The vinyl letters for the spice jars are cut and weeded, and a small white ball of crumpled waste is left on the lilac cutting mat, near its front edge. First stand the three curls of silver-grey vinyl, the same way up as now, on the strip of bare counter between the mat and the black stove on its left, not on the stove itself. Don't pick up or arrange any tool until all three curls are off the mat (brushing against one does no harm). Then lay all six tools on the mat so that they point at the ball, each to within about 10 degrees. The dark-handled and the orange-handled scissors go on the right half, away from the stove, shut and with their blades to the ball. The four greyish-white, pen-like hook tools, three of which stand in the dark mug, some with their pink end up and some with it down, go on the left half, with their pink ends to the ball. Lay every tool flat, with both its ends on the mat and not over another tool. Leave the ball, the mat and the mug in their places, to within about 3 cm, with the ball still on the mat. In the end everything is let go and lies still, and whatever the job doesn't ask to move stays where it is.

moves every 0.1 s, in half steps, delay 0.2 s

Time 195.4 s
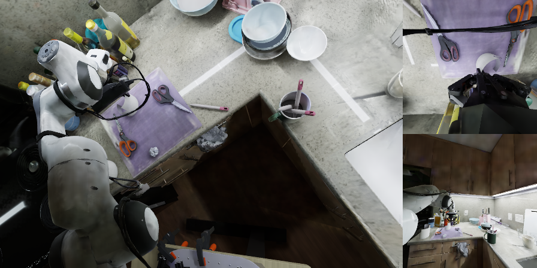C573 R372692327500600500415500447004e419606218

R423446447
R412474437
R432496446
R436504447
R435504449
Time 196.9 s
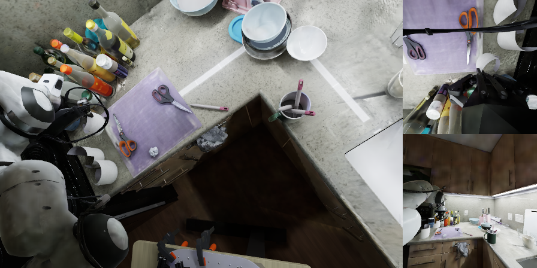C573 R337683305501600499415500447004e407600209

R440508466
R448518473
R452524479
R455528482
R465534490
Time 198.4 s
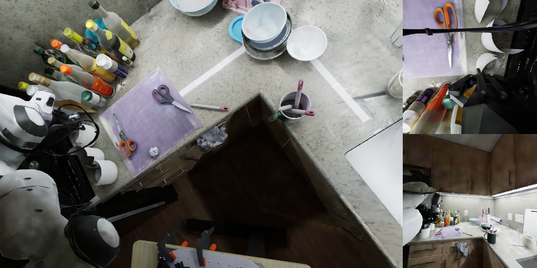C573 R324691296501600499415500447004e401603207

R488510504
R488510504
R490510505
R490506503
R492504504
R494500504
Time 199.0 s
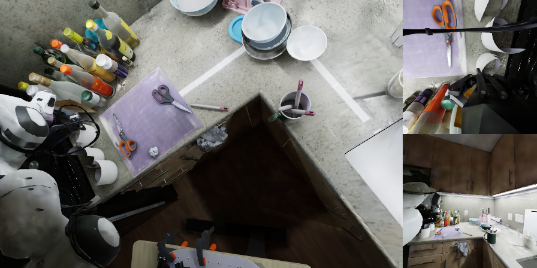C573 R323692296501600499415500447004e401603207

R496500505
R496500505
hold
hold
hold
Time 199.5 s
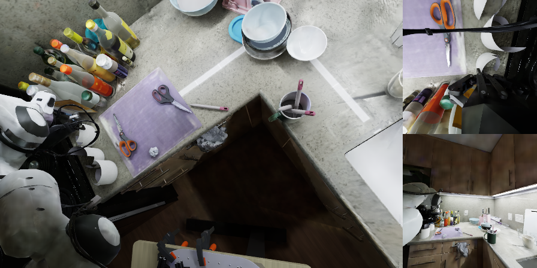C573 R322692296500600500415500447004e400604207

R503500497
R504500495
R504500495
R504500495
R504500495498500499540
R504500495500500500540
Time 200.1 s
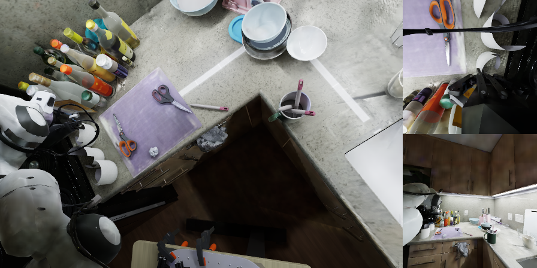C573 R322692297500600500415500447004e400605207

R503498497500500500540
R501496498500500500533
R509450499500498500524
R515406501500498500516
R542402509500494500507
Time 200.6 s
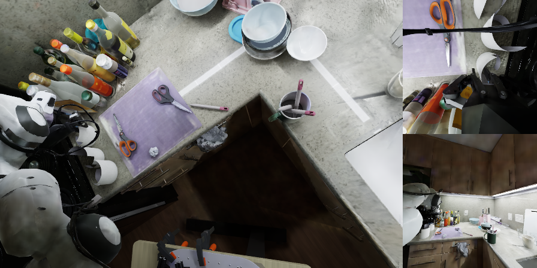C573 R322693296500600500415500447041e401604207

R569414516500490500500
R593444520499486502500
R581474510497488501500
R585490507497488501500
R581496506497486503500
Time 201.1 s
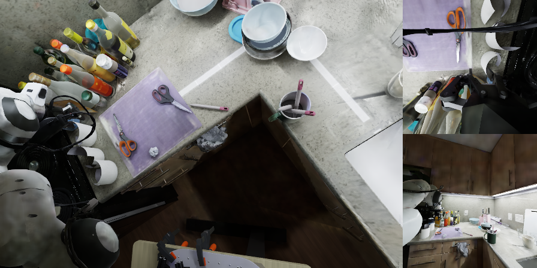C573 R332680301502600501417502445048e405597207

R587496506499484504500
R571492502499486504500
R575492504500486506500
R579492505500486506500
R587496506500484506500
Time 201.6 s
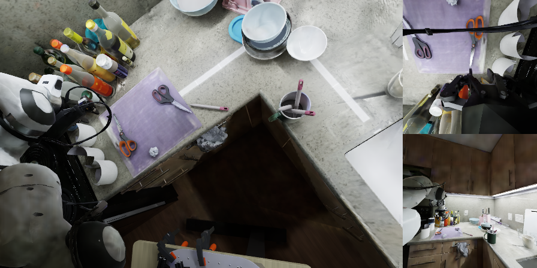C573 R346680305503600500420502440048e412592208

R571496502500486506500
R573498503500486506500
R575500504500486506500
R583504504500486506500
R569502503500488506500
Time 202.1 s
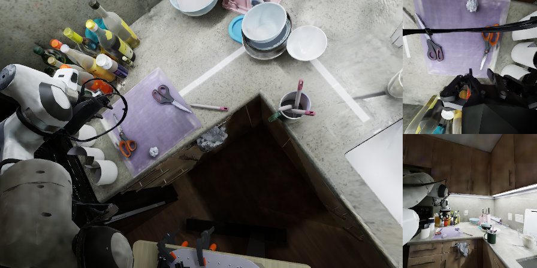C573 R360681309503600500424502435048e418587208

R573502505500488506500
R575504505499486508500
R584504509499486508500
R568502505499488508500
R570502506501488509500
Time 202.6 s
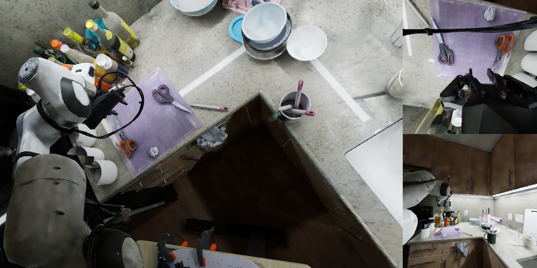C573 R375684312504600499429502430048e424585209

R570502506501486509500
R578504509502486507500
R564502504502488507500
R568502507502488507500
R573504509502488507500
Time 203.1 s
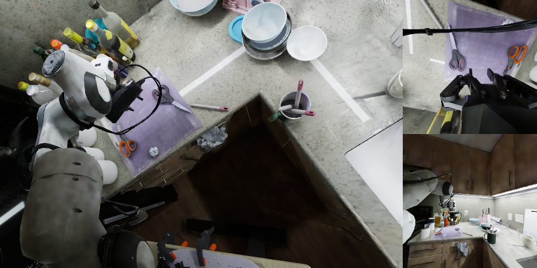C573 R390687316503600499433502426048e430585210

R579504511502486507500
R569502510502488507500
R561502507502490507500
R550502507502490507500
R542502507502490507500
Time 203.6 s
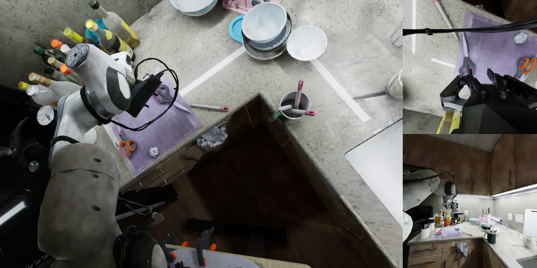C573 R403688319503600499438501422048e435585211

R536502507502492507500
R530504504502494507500
R526504505502494507500
R521504506504494508500
R519504507504494508500
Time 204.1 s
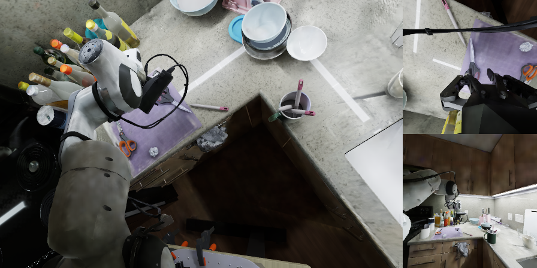C573 R410689320503600498440501420048e438585211

R519506507504496508500
R519506507502496507500
R513506505502496507500
R507504505502496507500
R503502503504496508500
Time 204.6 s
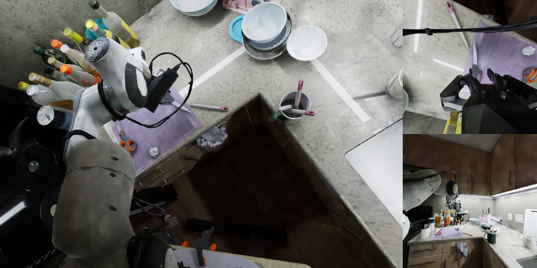C573 R414689321503600499442501419048e439585211

R501502504504498508500
R501502504504498508500
R501502503502498507500
R502502501502498507500
hold
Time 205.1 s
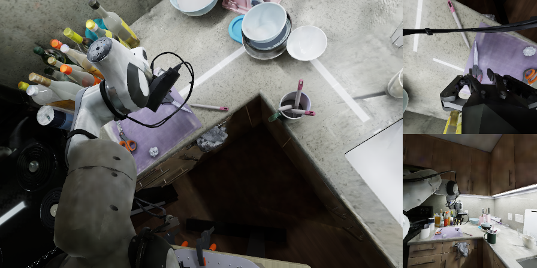C573 R414690321502600499442500418048e439585211

hold
R501496496
R499494496
R499494496
R499494496
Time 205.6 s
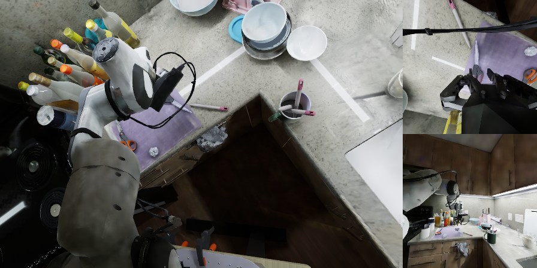C573 R414690322499600500443500418048e440585211

R499494496
R499496497
hold
hold
hold
hold
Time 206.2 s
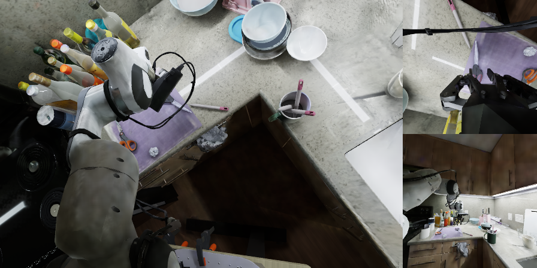C573 R414690321500600500443500418048e440584211

R500528500
R500554500
R499552502
R501564504
R503564510
R502564511
R502550513
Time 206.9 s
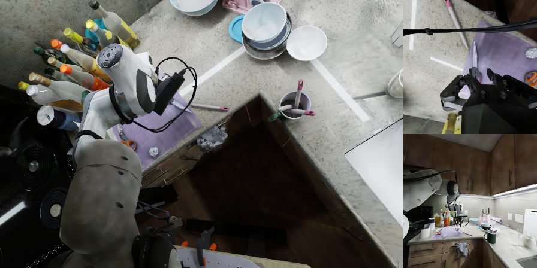C573 R414697319499600499443499418048e440585212

R502544513501498496500
R502538513
R501536515
R503536516
R503536516
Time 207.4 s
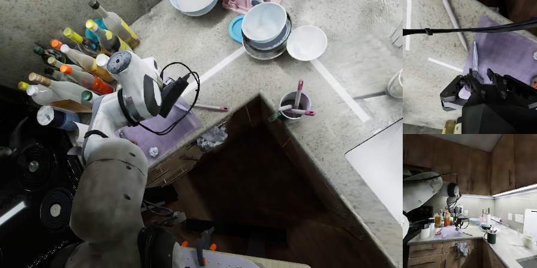C573 R414703319499600498443498418048e440588214

R505534517
R505534517
R505532517
R504526518
R502520518
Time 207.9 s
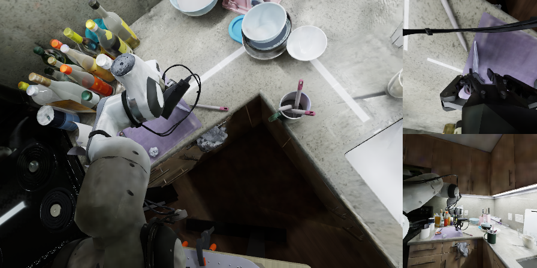C573 R414707319498600498443498418048e440590214

R502516518504498495500
R504512518504498495500
R504512518
R505514517
R503512516
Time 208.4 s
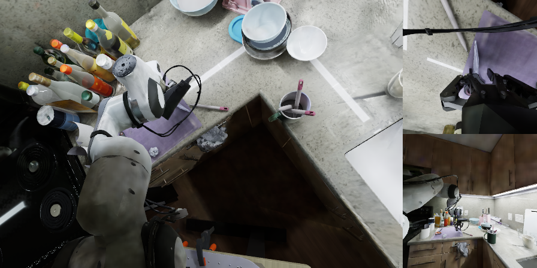C573 R414708319498600499443498418048e440591215

R502510513
R500506513
R499502508
R500498506
hold
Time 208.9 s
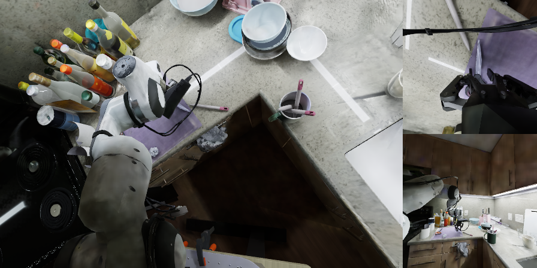C573 R414710321500600500444500417048e439592216

hold
R499498496
R500500494
R500500494
R500500494
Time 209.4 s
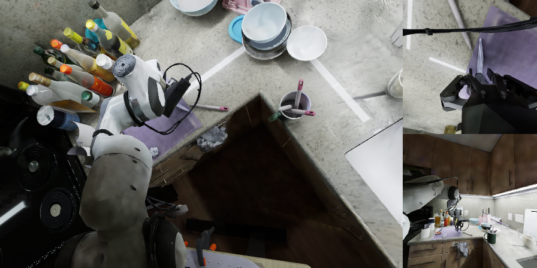C573 R414710322500600501443501418048e439593216

R502500494
R502500494
R502500494
R501500496
R501498496
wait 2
R501498498500500500460
R501498498500500500460
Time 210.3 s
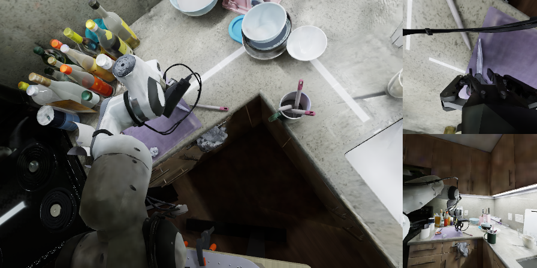C573 R414710321500600500443500418048e439593216

R501498498500500500460
R501498498500500500465
R501498498500500500474
R501498498499500502481
R501498498499500502482
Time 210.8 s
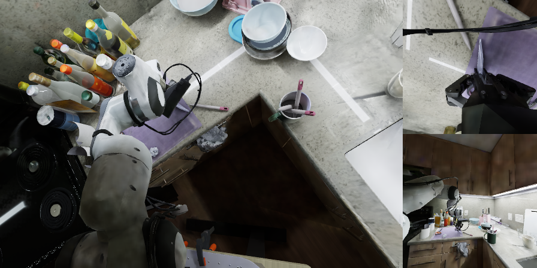C573 R414710321501600500443500418019e439592216

R501498498499500502482
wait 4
R497456497
R491414497499502502490
R470406496499516502490
R446414496501532503490
R430448494501542503490
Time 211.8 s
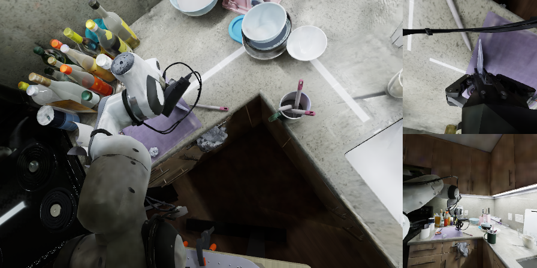C573 R415703321501600499442500419019e439591215

R420478492499548502490
R418498492500550500490
R422504498500552500490
R427502503500552500490
R427500508502552501490
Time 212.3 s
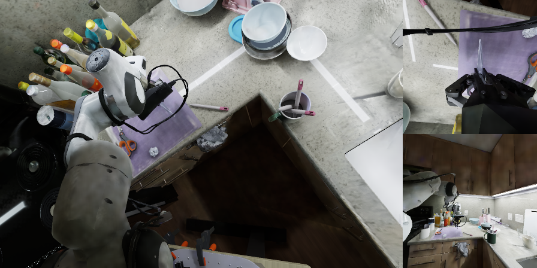C573 R402697319500600499422500438019e434587212

R426502510502552501490
R425506513502552501490
R433528514500542500490
R447544517500534500490
R459554519500526500490
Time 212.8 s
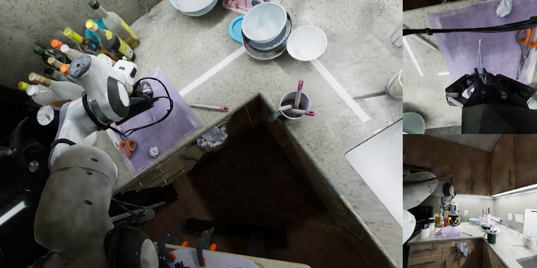C573 R390696317500600499407500464019e429588211

R473544522502518501490
R480540525504510501490
R482532527506506502490
R484530528506504502490
R482530526506504502490
